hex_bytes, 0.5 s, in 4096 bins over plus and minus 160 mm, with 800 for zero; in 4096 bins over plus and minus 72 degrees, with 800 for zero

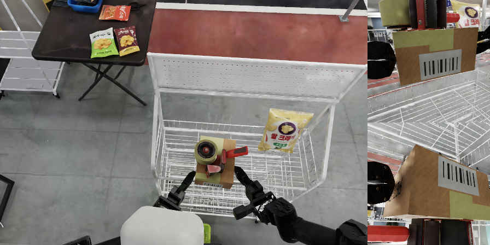R 233 1157 379, -42 36 83, -17 -93 32, 0. L 44 1148 352, 53 31 79, -18 95 -25, 0. Camera 1218, 0 88 47, 100 0 0

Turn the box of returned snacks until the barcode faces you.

7AB7F27CD7FB7FA80FFFF7BC8187C8800811803FFF
